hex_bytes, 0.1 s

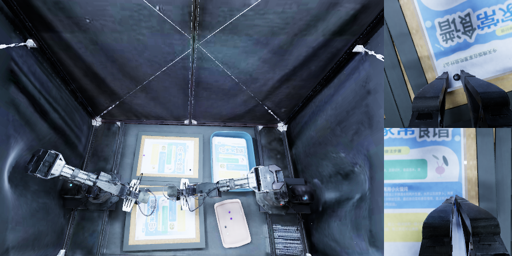R -58 1199 182, -58 81 -2, -4 0 100, 0. L -234 1197 170, 35 93 -8, -22 1 -98, 16. Camera 1238, 3 90 44, 100 -3 0

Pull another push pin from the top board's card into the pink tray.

800800800800800800FFF8018067FE800800800E0E
